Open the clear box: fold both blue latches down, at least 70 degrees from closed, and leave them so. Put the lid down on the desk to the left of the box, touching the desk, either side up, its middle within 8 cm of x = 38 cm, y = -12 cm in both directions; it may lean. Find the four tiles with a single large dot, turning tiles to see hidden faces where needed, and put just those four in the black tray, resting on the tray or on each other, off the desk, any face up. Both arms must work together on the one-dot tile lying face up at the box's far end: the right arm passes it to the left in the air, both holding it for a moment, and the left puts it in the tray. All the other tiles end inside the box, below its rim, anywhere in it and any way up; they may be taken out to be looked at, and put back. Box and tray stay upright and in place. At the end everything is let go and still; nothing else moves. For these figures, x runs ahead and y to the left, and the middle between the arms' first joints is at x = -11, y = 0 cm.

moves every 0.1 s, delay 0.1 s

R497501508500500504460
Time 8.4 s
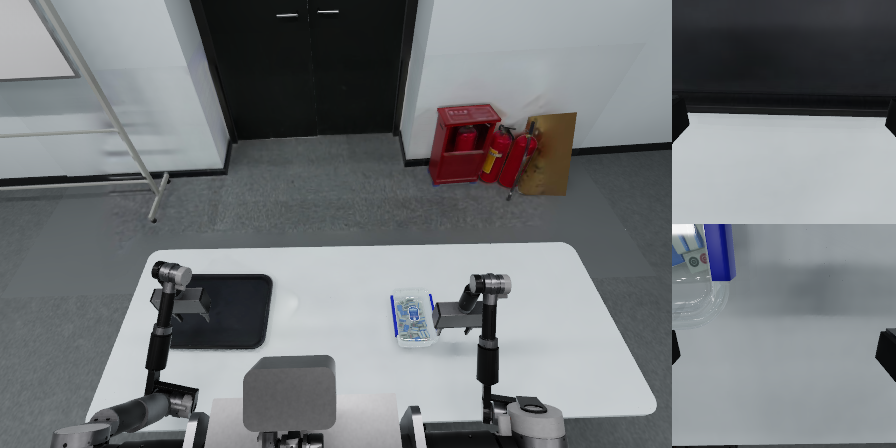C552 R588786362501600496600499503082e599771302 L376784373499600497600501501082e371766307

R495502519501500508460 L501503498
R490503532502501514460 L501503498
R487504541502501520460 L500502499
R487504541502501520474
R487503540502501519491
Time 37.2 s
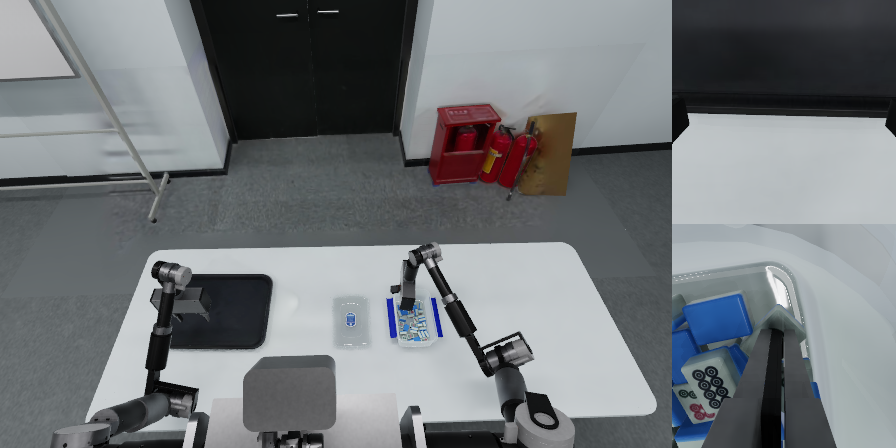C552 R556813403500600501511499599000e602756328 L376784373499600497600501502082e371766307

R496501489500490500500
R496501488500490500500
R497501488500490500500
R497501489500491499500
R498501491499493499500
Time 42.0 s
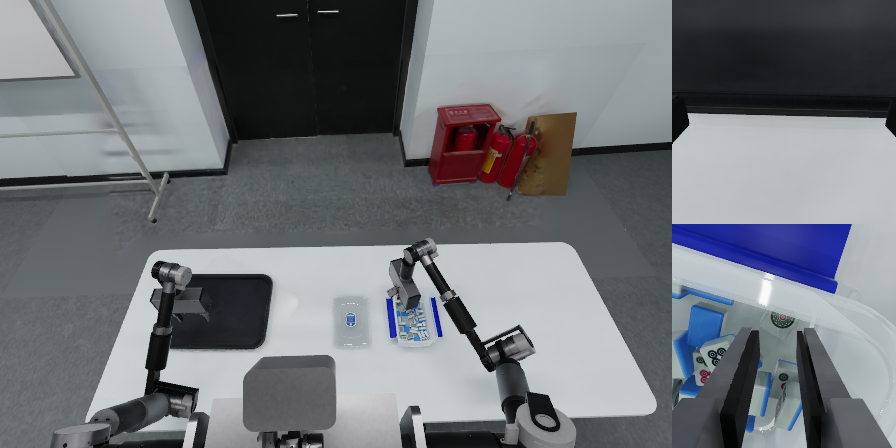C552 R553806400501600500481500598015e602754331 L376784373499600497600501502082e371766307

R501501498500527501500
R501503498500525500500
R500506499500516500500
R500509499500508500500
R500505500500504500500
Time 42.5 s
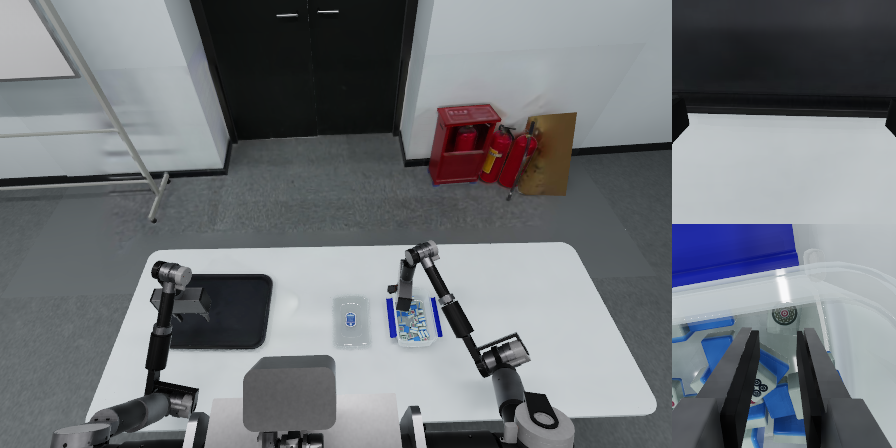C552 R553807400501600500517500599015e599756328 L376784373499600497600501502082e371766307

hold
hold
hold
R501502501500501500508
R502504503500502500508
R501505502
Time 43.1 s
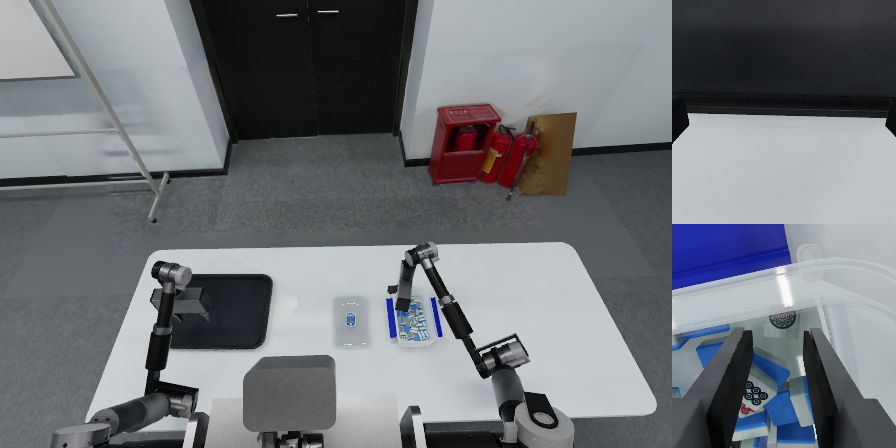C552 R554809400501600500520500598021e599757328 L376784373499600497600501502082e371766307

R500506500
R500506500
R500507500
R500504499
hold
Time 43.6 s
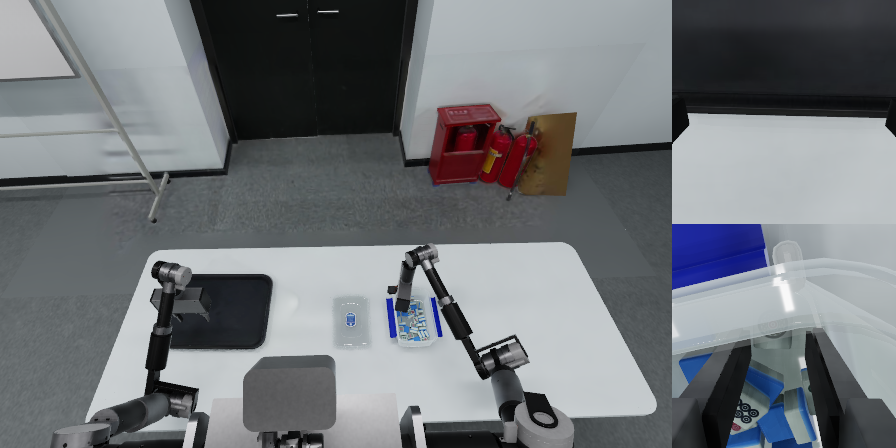C552 R554812401500600500521500598022e599757327 L376784373499600497600501502082e371766307

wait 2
R500502500
R500504498500501500500
R500505498
R500506499
R500505500
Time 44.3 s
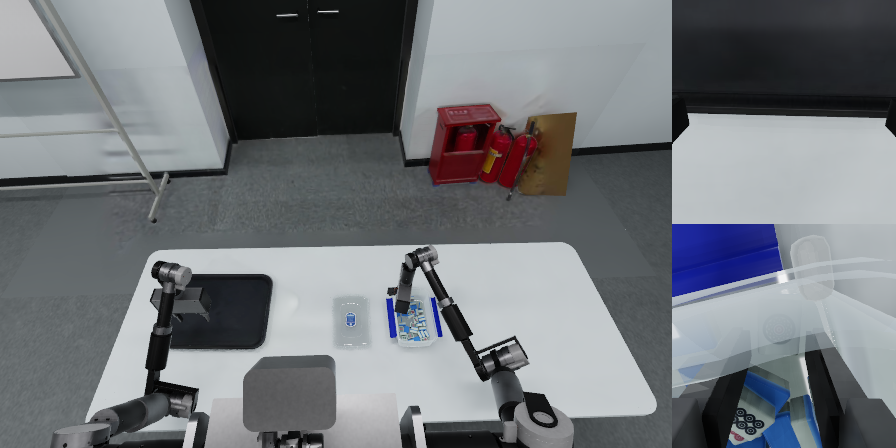C552 R554813400500600500522500598022e599758326 L376784373499600497600501502082e371766307

R500505500
R500503500
hold
hold
hold
R500500500500500500487 L500500500500500500460
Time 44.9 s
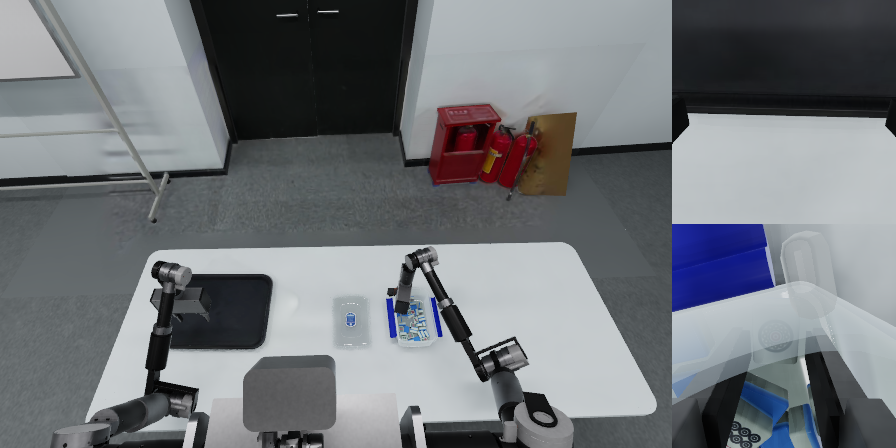C552 R554814400500600500522500597022e599758326 L376784373499600497600501502082e371766307

R500500500500500500487 L500500500500500500460
R500500500500500500494 L500499500500500500469
R500500500500500500494 L500500500500500500480
R500500500500500500494 L500500500500500500493
R500500500500500500504
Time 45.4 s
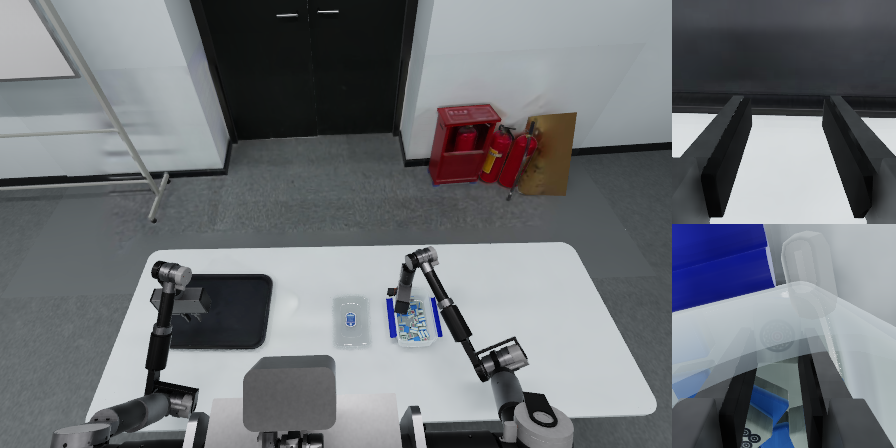C552 R554814400500600500522500597015e599758326 L376784373499600497600501502028e372766307

hold
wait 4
R500492500 L512497502500501496500
R500484500 L523494504499501491500
R500477501 L540490508498502485500
R500472501 L553487511498503481500
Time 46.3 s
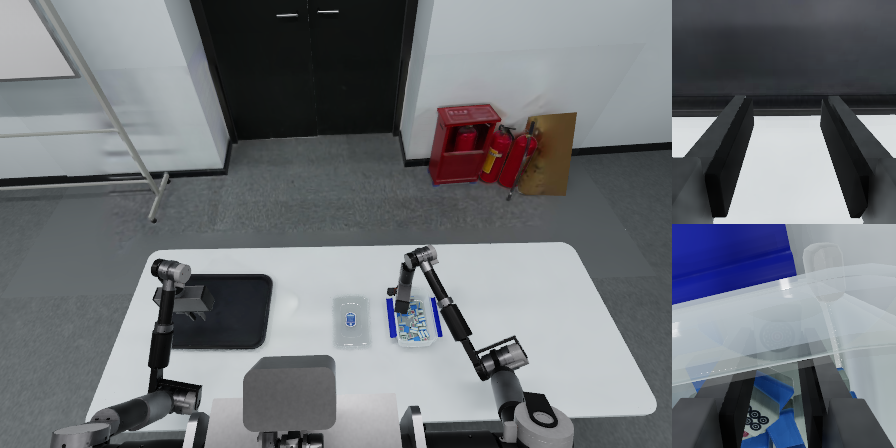C552 R553810400501600500521500598015e599757328 L385782375512599496599488500027e378764310

R501463500 L560484512498504479500
R503457500 L560484511498504478500
R490460498501500502500 L561483512498503478500
R475466494501500504500 L559483512498503479500
R463473491502500506500 L561483512498504478500
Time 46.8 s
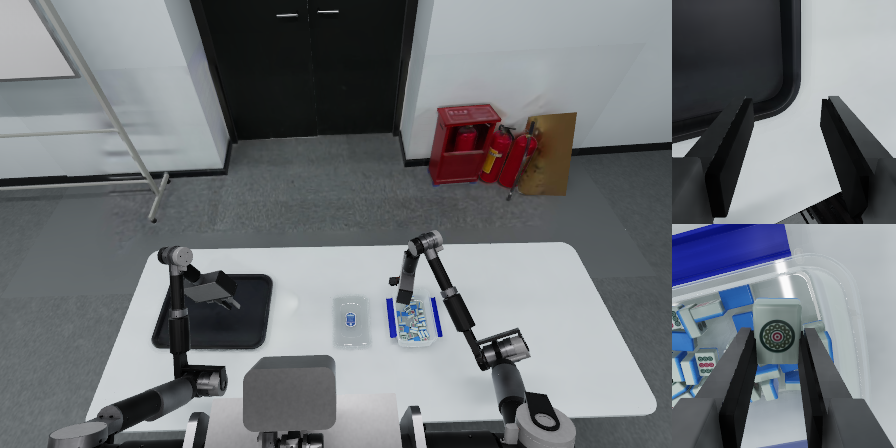C552 R550790398498600500522501597015e597753332 L416774382549587491587450494027e394760317

R457481491502500506500 L559484511497504478500e513493506
R455485489502500506500 L559484510497503479500e506495504
R453485489502500507500 L557485510498503479500
R452486490502499508500 L556485510498504479500
R451487491502499508500 L555486509498504481500e506495504
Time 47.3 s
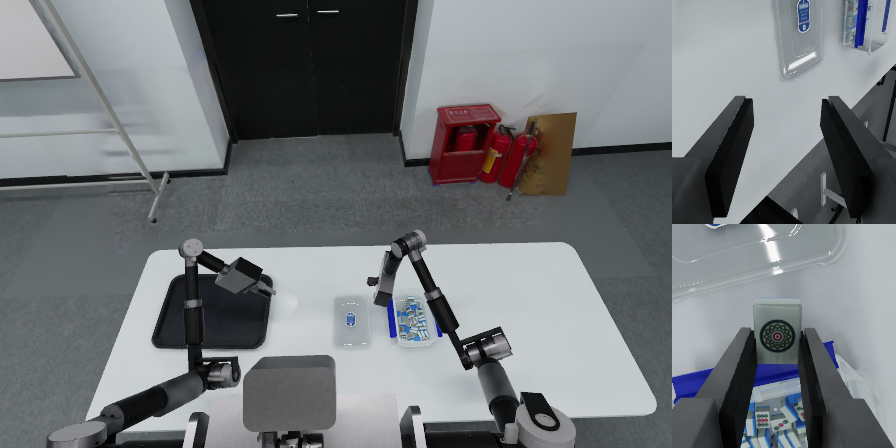C552 R526781392485599504522500598015e585754332 L448766389579560485559420490027e404757320

R451490492502500508500 L549492505498503485500e498500501
R452492493502500509500 L542500501498502489500
R451494493502500510500e471507490 L534506499499501493500
R450495494503500510500e471508488 L530508496499501496500e495505495
R454497495502499509500 L525511494e487508495
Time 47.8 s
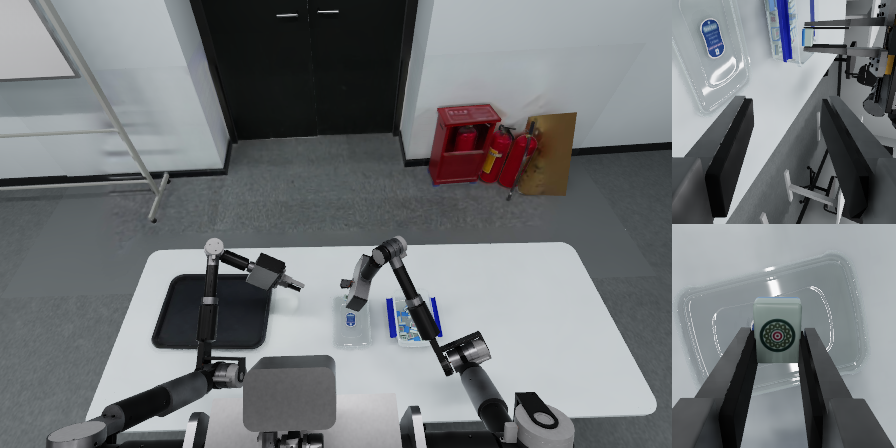C552 R503777388470595507522500597015e573757329 L469764391588543482542410489027e407756320

R459497495502499508500 L520517493
R472498496501500506500 L518513494
R481499497501500504500 L517511494e490505497
R491499499 L509506497e486504500
R498500499 L500505497
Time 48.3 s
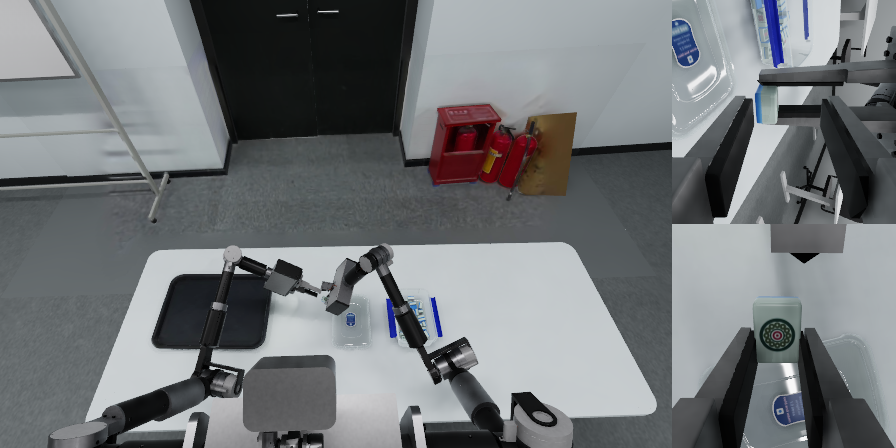C552 R487775386459591510522500598015e565759325 L480769389589542481540409489027e404759318

hold
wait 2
L501504498
L503507495
L503507494e484505497
L503506495e479505499
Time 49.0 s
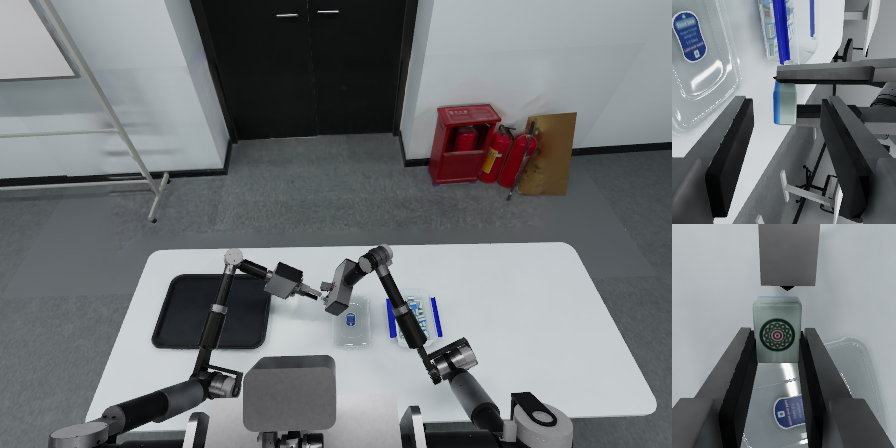C552 R486776386459591510522500598015e565759324 L481771388589542481541409490027e403760317

L502508496
L505505497
L507504497
L507503498e486500503
L504502499e484500504
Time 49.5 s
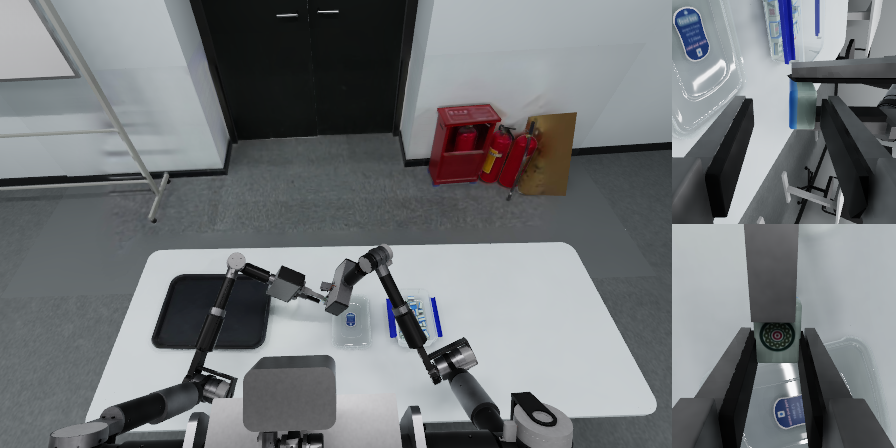C552 R487776386460591509522500598015e565759324 L485774386589542481540409490027e398761316

L499503499
L499500500
hold
hold
L500500500501500500480
L500500500501500500480
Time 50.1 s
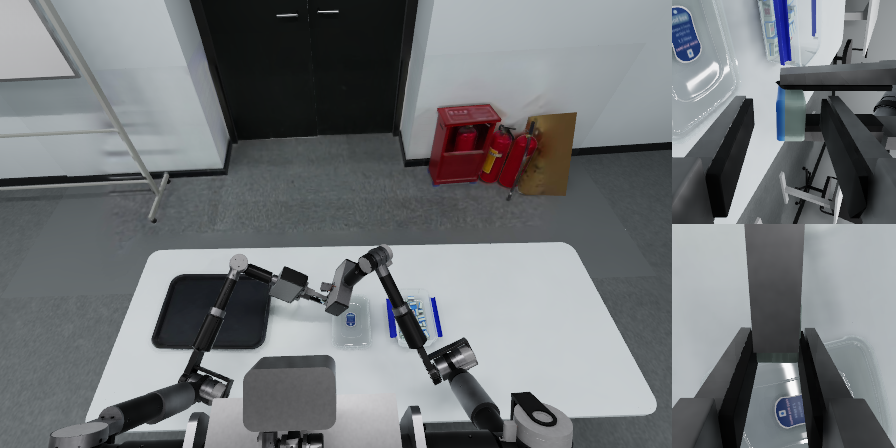C552 R486776386459591509522500598015e565759324 L484774386589541481540409490019e395761316

L500500500500500500495
hold
hold
hold
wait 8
R500500500500500500540
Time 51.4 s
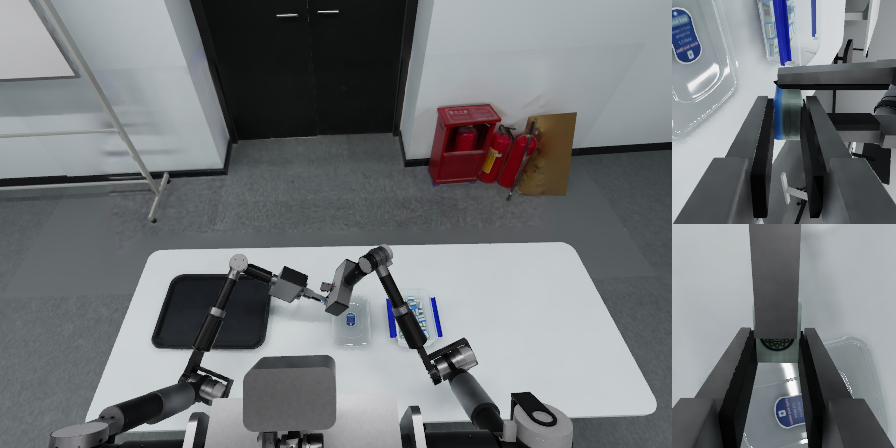C552 R486776386459591509522500598015e565759324 L484774386589542481540409490009e395761316

R500500500500500500540
R500500500500500500540
R500500500500500500526
R500500500500500500509
hold
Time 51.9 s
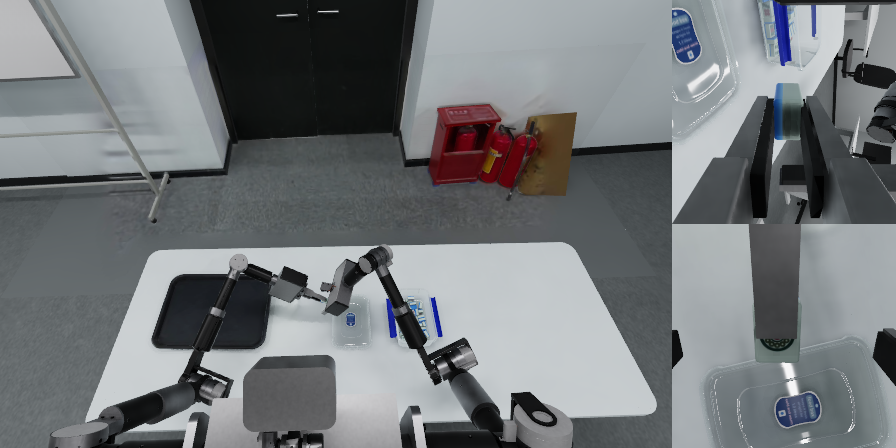C552 R486776386459591509522500598080e566759324 L484774386589542481540409490009e395761316

hold
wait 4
R506500499 L491496502
R512499497 L482491505
R519500494500499500500 L468494505501500505500
R525501493500498499500 L457498505503500511500e468495509
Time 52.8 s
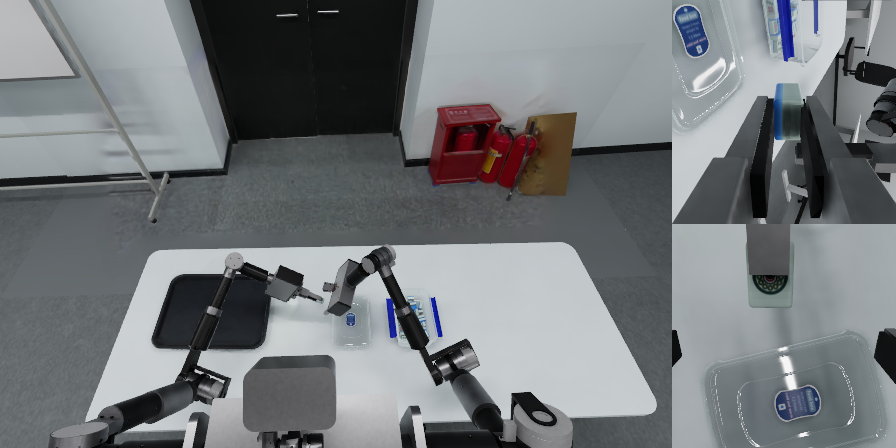C552 R490775384459591509521499598080e569760324 L477773386587545480543410489009e390760318

R532503490501492496500 L448508503506500520500e462494508
R537504487502486494500 L441516499507500527500
R540505487502484492500 L440517498508500528500
R542506486502482491500 L439518499509500529500
R542505486502481492500 L439518498508500529500
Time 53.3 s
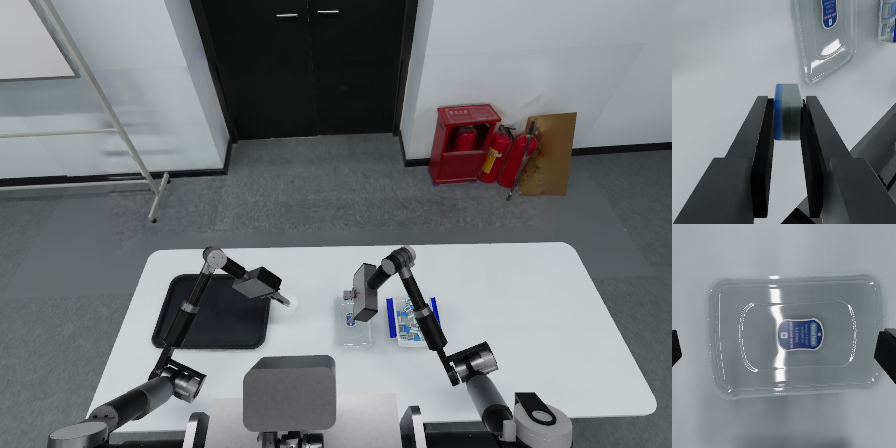C552 R510777378468595503495496600080e582761324 L446780385557581488579442481009e372757320

R542505485502482492500 L439517498508500529500
R542506485502482491500 L441517498508500528500
R541506486502482491500 L444518498507500526500e482496498
R542505486503482492500 L452522498505500522500e485500494
R542505486503482492500 L463524498504501516500
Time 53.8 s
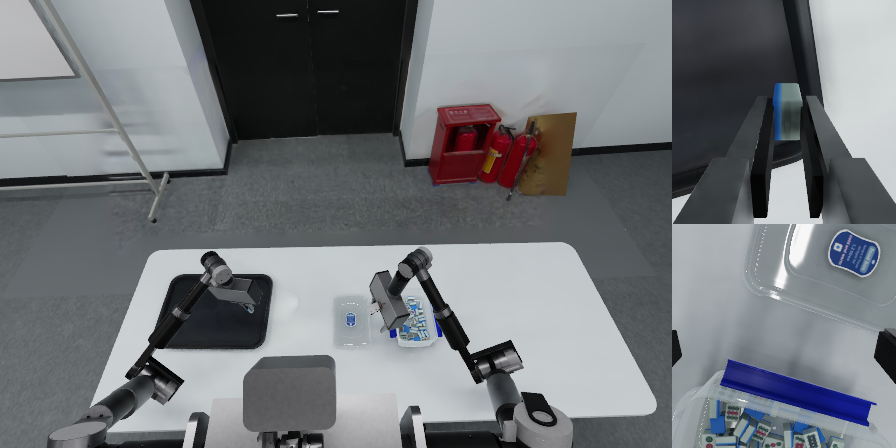C552 R532780371482598499460494591080e598759325 L416789384511599500597489477009e360754320

R542506485502482491500 L473530497502501509500
R541506485502482492500 L482532498501500504500
R537505487502484493500 L487532498
R532504489502487493500 L490530499
R523503492501491495500 L494523499
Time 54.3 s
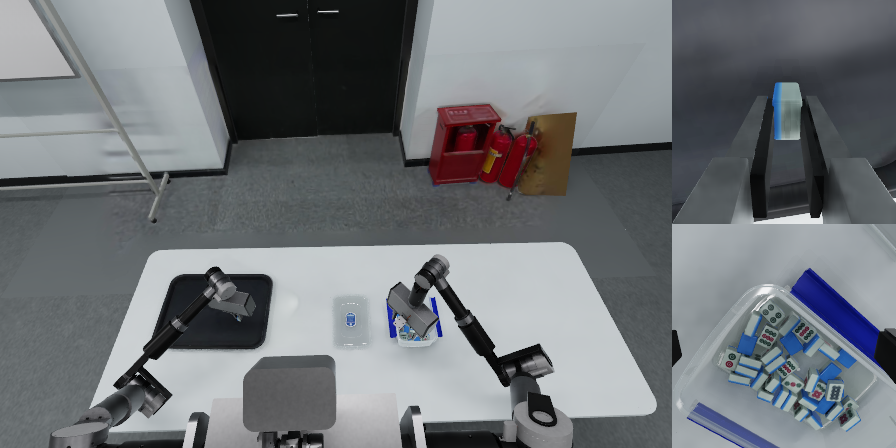C552 R551782364496600500434497575080e613757322 L406804383501600502597499477009e355756315

R516502495501494497500 L498516499
R508501498500497499500 L500507499
R502500499
hold
hold
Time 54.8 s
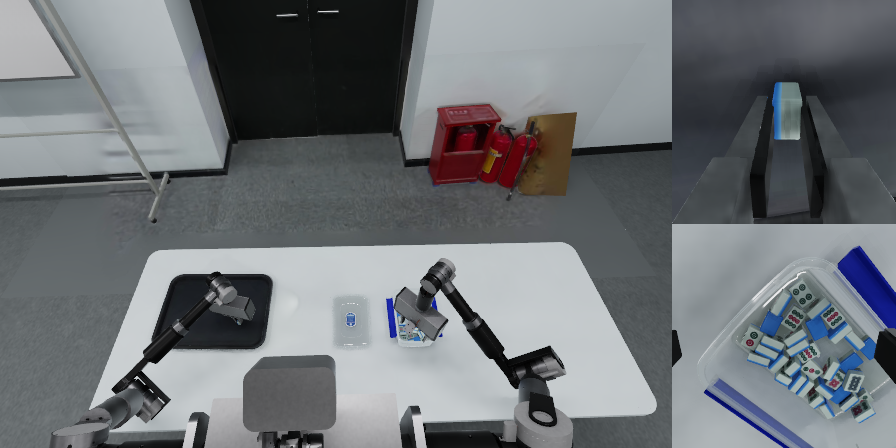C552 R557783362499600500428500570080e619756320 L405810383501600501597499478009e354757313

hold
R500502502500504500460 L500500500500500500523
R500504503500507500460 L500500500500500500523
R499506505500512500460 L500501500500500500507
R499507507500516500472
R499509508500519500490 L500494500
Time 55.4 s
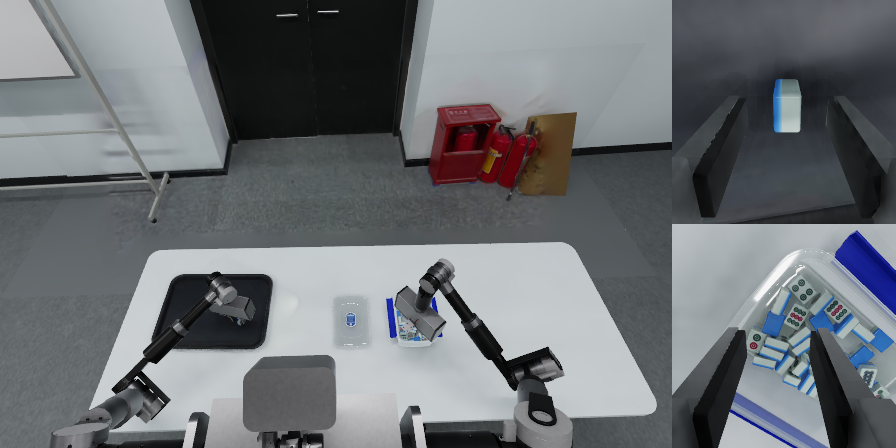C552 R557785364500600500441500581019e617757319 L405810383501600501597499478032e354757313

R498511508500522500500 L500487500
R498511508500522500500 L500474501
R498512509500522500500 L500463501
R498513509500522500500 L494458502
R498514508499521500500 L487457502
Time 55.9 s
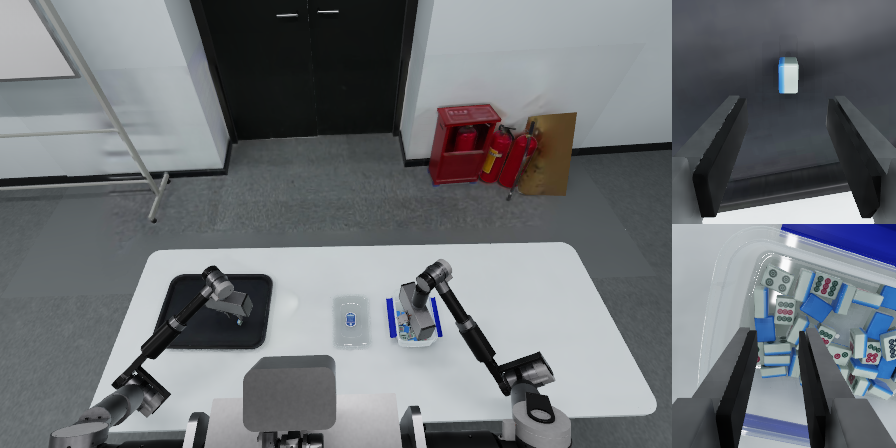C552 R556792369501600500481500598016e612761317 L404796382500600501597500477032e352754316

R499517506499516501500 L472460503
R499520505500512501500 L460465502
R500522502500507500500 L450470502e475489495
R499521500 L447474502e475490493
R500521499 L448476501
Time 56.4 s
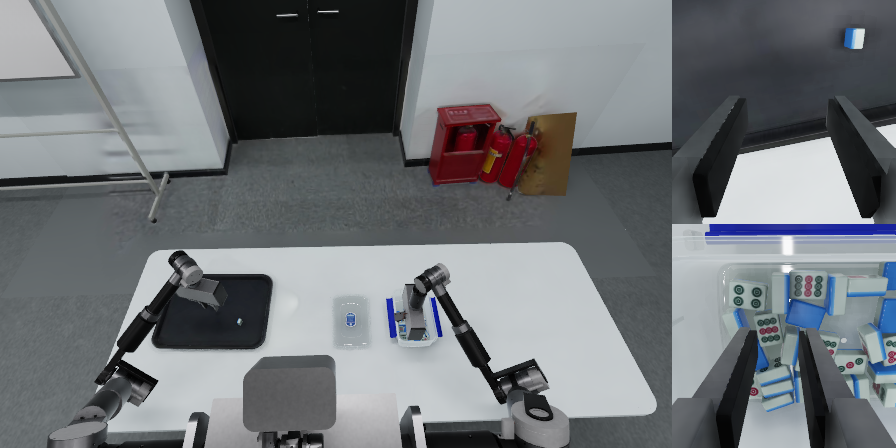C552 R556801372499600501501499600016e610764313 L383778382501600501597500477032e342747316

R500520498 L450478501
R500516499 L463484501
R500513499 L475489501
R500507499 L488494500
R500502499 L496498500
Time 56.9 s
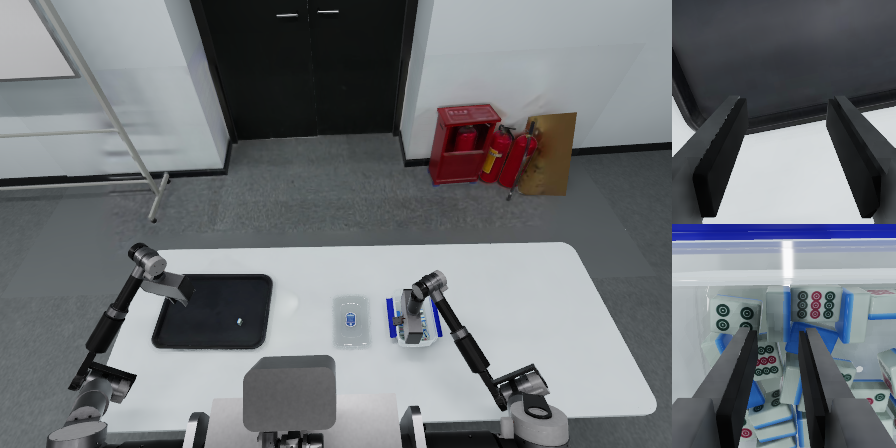C552 R555809372499600500500500600016e610766310 L366770381500600502597500478032e333743313

hold
hold
R499502500
R498504500
R499506500
R500506500
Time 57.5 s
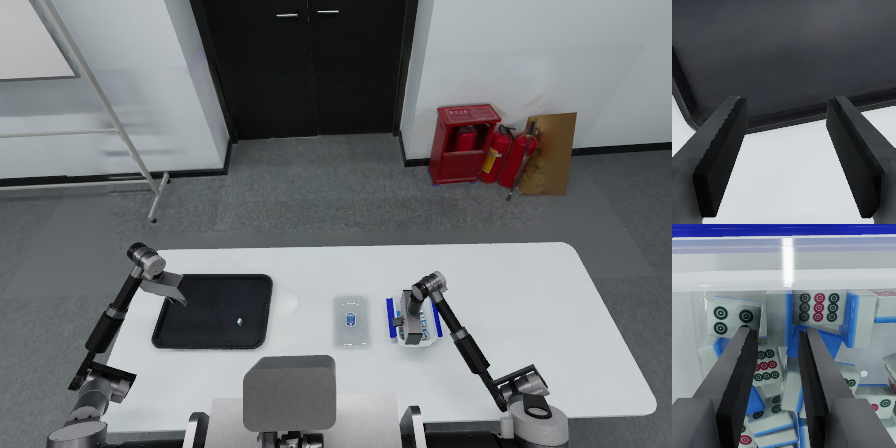C552 R555810372500600500500500600016e610766309 L366770381500600502597500478032e333742313

R500506500
R500506500
R500504499
hold
hold
